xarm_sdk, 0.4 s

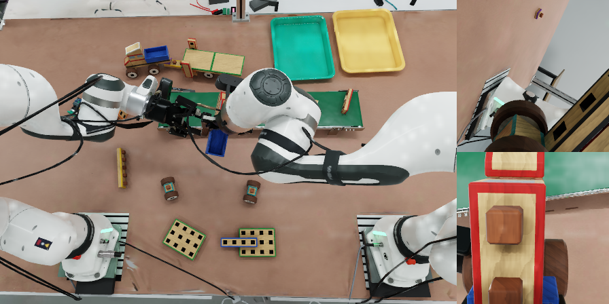R 285 62 299, 19 32 -93, -11 -93 -34, 53. L 320 119 251, -27 -93 -23, 40 -33 85, 64. Camera -22 4 1024, 31 4 -95, 1 -100 -4
right.set_servo_cartesian([285.2, 61.6, 298.6, -160.0, -8.1, -9.4])
right.set_gripper_position(503)
left.set_servo_cartesian([320.4, 119.0, 250.9, 105.2, 27.8, -9.1])
left.set_gripper_position(610)

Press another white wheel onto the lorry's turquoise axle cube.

right.set_gripper_position(117)
left.set_servo_cartesian([316.9, 140.9, 261.5, 109.7, 24.8, 0.2])
left.set_gripper_position(609)
